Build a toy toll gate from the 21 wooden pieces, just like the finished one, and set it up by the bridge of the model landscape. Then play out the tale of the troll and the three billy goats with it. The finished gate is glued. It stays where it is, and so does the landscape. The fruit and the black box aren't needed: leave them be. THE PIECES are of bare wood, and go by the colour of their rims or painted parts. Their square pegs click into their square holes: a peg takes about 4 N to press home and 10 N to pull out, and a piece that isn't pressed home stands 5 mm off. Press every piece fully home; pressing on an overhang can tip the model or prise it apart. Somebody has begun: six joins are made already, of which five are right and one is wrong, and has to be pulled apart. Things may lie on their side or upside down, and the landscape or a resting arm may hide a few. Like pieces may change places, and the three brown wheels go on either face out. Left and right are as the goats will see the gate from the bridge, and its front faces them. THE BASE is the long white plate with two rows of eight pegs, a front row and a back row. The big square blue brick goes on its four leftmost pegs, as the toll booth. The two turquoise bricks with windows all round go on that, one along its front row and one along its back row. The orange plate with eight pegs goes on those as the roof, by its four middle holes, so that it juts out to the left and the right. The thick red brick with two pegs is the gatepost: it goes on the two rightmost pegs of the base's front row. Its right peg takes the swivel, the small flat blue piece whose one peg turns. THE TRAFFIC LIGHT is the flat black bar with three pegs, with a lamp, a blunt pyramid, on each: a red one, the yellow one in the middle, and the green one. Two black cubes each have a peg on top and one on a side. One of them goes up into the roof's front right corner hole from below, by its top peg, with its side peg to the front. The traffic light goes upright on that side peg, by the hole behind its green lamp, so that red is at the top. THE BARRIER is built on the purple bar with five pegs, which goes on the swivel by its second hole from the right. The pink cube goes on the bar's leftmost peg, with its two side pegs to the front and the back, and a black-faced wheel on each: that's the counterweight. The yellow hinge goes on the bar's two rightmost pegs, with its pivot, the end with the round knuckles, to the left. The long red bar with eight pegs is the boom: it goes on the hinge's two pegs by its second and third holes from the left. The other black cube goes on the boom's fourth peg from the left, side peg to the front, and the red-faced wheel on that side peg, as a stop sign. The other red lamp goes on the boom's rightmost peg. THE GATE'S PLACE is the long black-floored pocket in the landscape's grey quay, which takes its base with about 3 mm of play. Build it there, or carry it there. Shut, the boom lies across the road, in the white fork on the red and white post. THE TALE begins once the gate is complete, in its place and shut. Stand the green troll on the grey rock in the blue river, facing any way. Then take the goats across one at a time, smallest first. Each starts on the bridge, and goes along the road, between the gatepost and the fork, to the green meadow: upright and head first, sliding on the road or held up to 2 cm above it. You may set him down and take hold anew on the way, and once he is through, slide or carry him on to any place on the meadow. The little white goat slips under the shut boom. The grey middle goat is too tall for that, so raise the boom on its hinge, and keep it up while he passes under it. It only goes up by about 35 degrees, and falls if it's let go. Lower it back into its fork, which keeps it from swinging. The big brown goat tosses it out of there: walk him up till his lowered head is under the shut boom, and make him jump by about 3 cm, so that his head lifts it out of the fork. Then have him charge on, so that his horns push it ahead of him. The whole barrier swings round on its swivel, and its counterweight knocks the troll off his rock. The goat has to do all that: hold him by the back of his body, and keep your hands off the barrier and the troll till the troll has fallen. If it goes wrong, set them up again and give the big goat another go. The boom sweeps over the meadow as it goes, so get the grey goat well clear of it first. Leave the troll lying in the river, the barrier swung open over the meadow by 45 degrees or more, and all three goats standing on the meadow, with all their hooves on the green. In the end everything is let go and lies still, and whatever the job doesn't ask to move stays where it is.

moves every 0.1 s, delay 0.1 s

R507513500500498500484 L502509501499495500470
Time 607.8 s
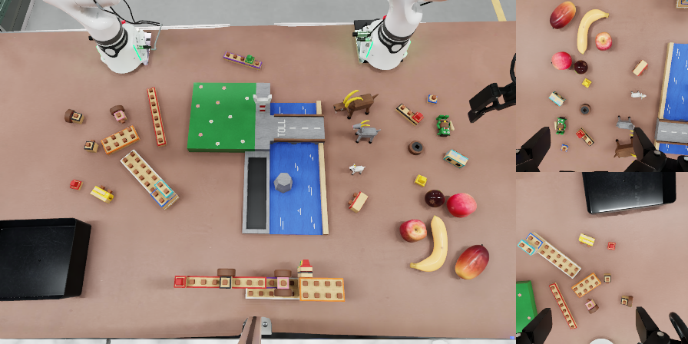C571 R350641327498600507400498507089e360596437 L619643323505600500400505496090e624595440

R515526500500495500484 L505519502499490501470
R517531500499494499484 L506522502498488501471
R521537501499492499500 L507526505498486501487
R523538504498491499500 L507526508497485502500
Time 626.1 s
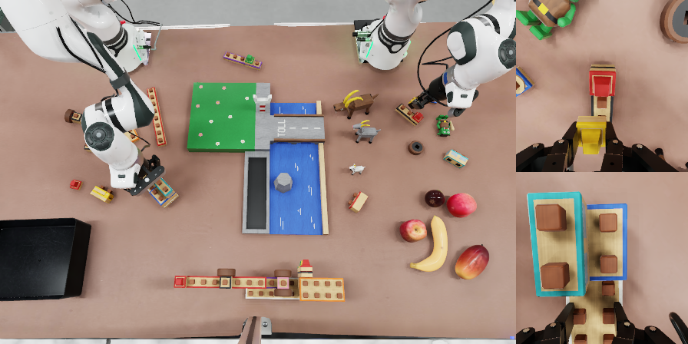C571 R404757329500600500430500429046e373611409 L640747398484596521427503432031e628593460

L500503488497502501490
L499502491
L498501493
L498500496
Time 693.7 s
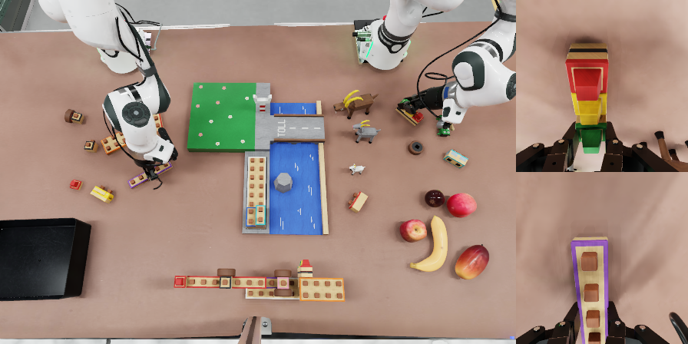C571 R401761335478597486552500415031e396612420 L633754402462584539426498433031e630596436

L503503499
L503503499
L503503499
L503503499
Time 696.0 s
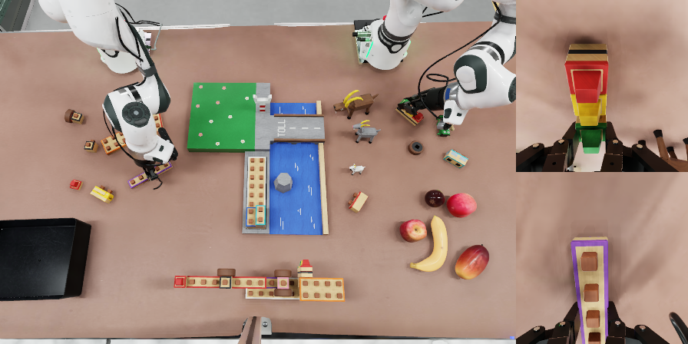C571 R401761335478597486552500415031e396612420 L633754402460583540426497432031e628597433

L503506500499501497490
L503503500499501497490
L503500500499501497490
L503498500499501497490
L503498500499501497490
L503499500499501497490
L503499500499501497490
L503499500499501497490
L503499500499501497490
L503499500499501497490
L503499500499501497490
L503499500499501497490
L503499500499501497490
L503499500499501497490
hold
L496497502
L493496502
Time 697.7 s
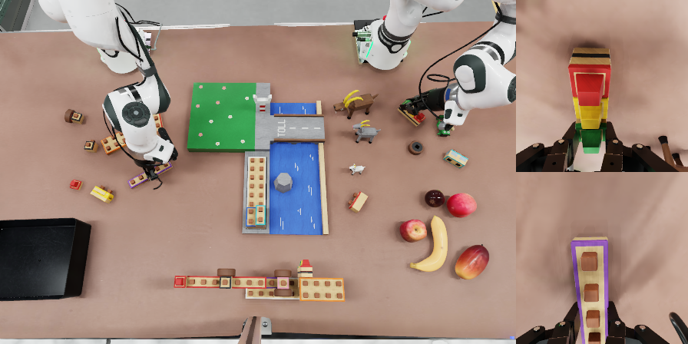C571 R401761335478597486552500415031e396612420 L635755402464584540425499434031e628597434

L493496501
L495496500
L497498500
hold
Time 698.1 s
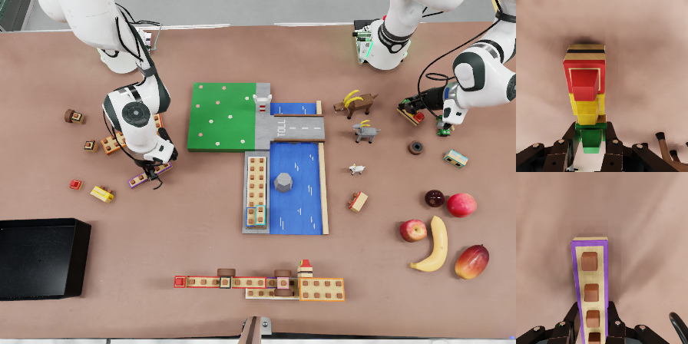C571 R401761335478597486552500415031e396612420 L634754402463584539426498433031e629596436

hold
L502500501
L502500501
L504500501
L506500501
L506501501
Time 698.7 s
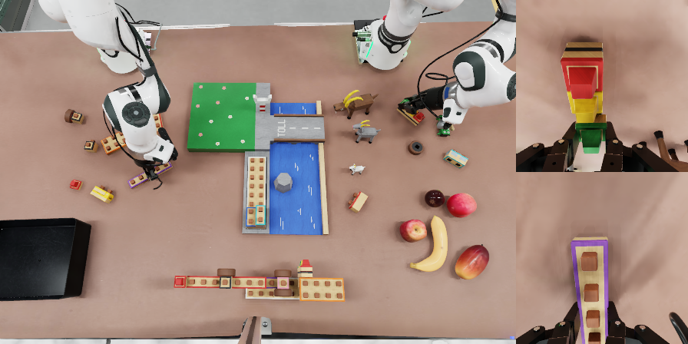C571 R401761335478597486552500415031e396612420 L633753402462584539426498433031e630596436

L505501501
L504501501
L504502501
L504502501
L504502501
L504503501
L503503501
L503503500
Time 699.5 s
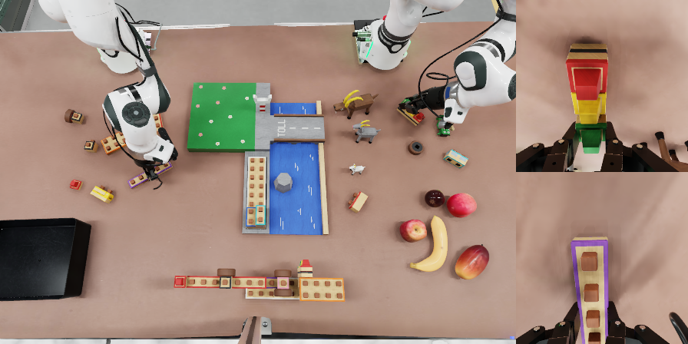C571 R401761335478597486552500415031e396612420 L634754402462584539426498432031e630596436

L502502499
L501502498
L500502497
L499502497
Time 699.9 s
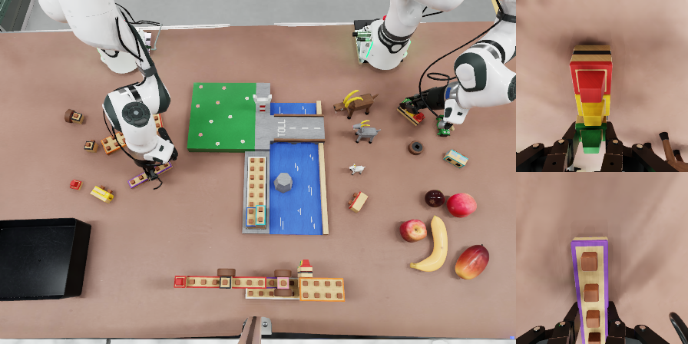C571 R401761335478597486552500415031e396612420 L635754403463584540425499434031e629597435

L499503497
L499503497
L499503497
L499503498
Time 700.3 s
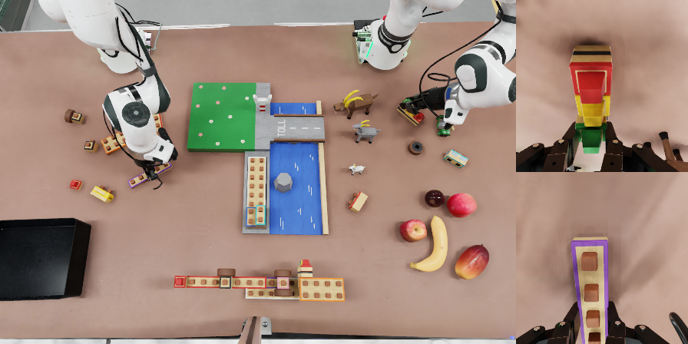C571 R401761335478597486552500415031e396612420 L635754403462583541425499434031e628597434

L499504498
L499504498
L499504498
L499505498
L499506498
L499507498
L500509499
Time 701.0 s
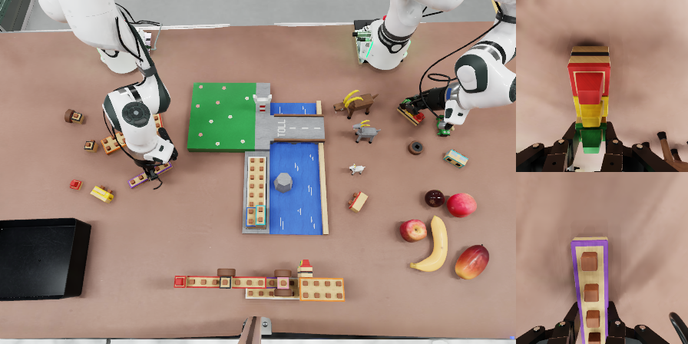C571 R401761335478597486552500415031e396612420 L635754402462583540426498433031e628597433

L500507500
L499505499
L498503498
L498502498
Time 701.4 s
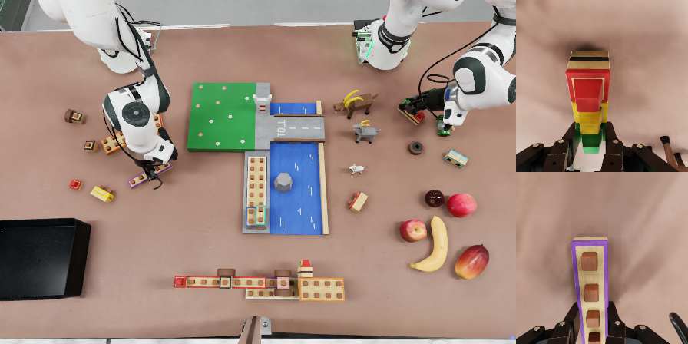C571 R401761335478597486552500415031e396612420 L635756403462583540426499433031e626598431

L498502498
L498502498
L498502498
L498502498
L498502498
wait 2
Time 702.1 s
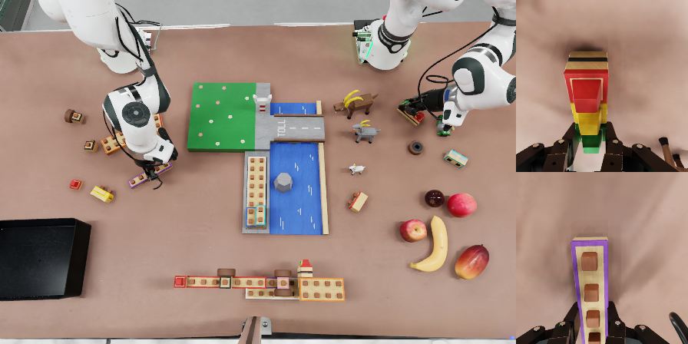C571 R401761335478597486552500415031e396612420 L635756402463584540425498433031e626598431

hold
hold
hold
hold
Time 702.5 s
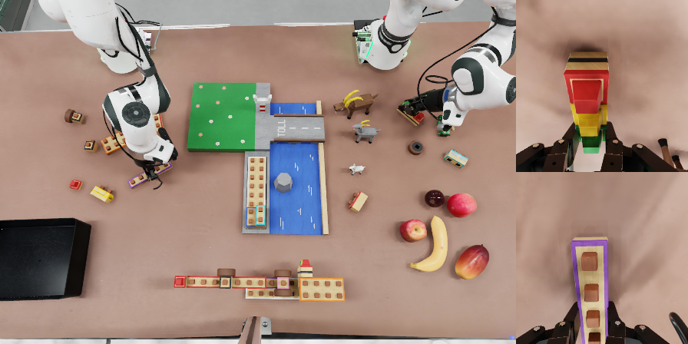C571 R401761335478597486552500415031e396612420 L635756402463584539426498433031e626598431

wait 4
L501501502
L502504503500500499490
L503505504
L504506505501501498490
L504506506497501496490
L505508506493501494490
L504507506495501492490
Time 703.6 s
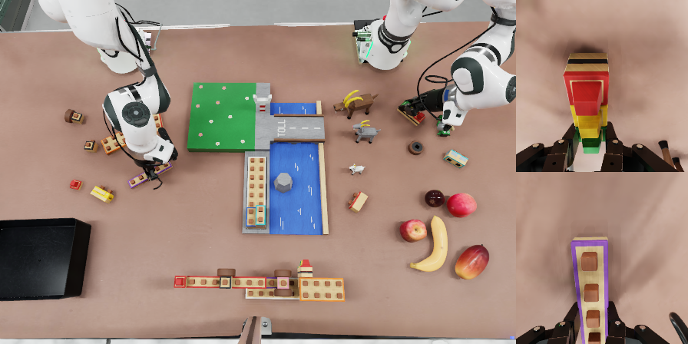C571 R401761335478597486552500415031e396612420 L635757402463585538426498433031e626598431

L504507506498501490490
L504506506506501496490
L504505506513502503490
L504505506512502506490
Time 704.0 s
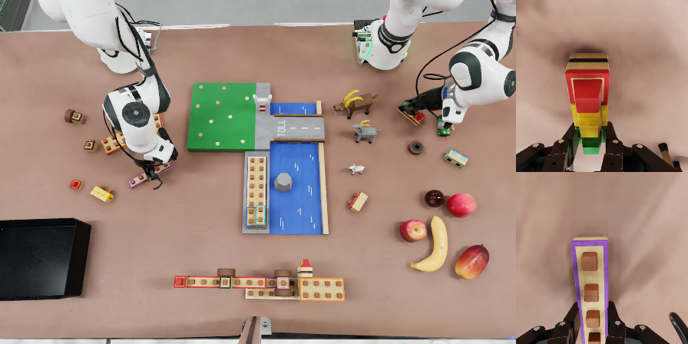C571 R401761335478597486552500415031e396612420 L635757402464586536427497432031e628597434

L506505506508503507490
L507506505504503501490
L507506505501503496490
L508507505499503493490
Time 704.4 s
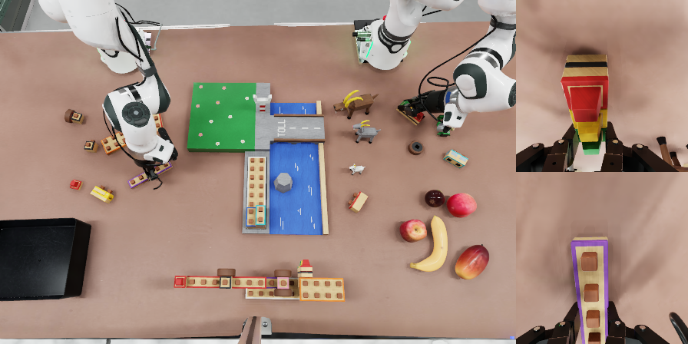C571 R401761335478597486552500415031e396612420 L634757402458581541427497432031e624600426

L509509506497503491490
L507505504497502493490
L504501502498502494490
L504501502499502495490
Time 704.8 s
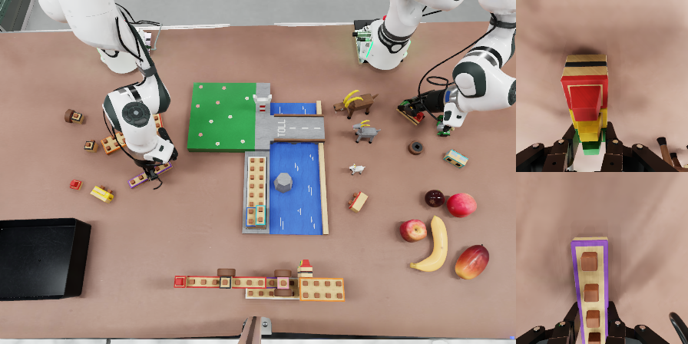C571 R401761335478597486552500415031e396612420 L634757402459582540427496432031e624599427

L504501502499502495490
L504501502500502495490
L504501502500502495490
L504501502500502495490
L504501502500502495490
L504501502500502495490
L504501502500502495490
L504501502500502495490
L504501502500502495490
L504501502500502495490
L504501502500502495490
L504501502500502495490
L502501502500501497490
L500501501500500499490
L500501501500500499517
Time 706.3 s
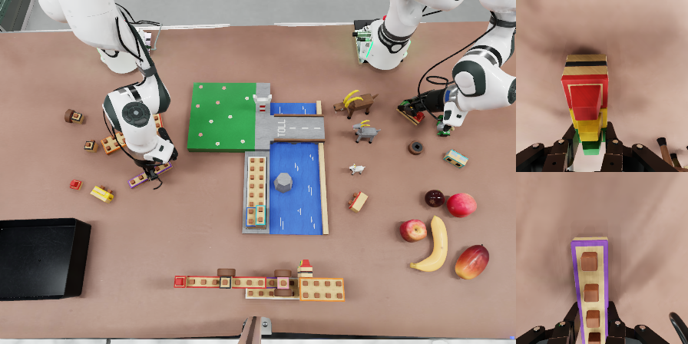C571 R401761335478597486552500415031e396612420 L634757402459583539427496432031e625599428

L500501501500500499517
L500501501500500499517
L500500502500500499511
hold
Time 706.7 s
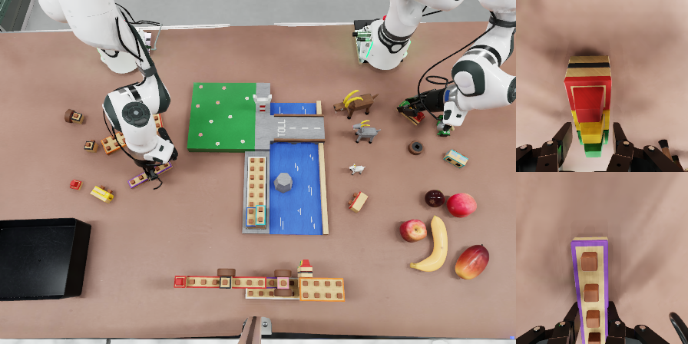C571 R401761335478597486552500415031e396612420 L635758403460583539427497432048e625599428

L499498499
L499497498
L499497498
L500497498
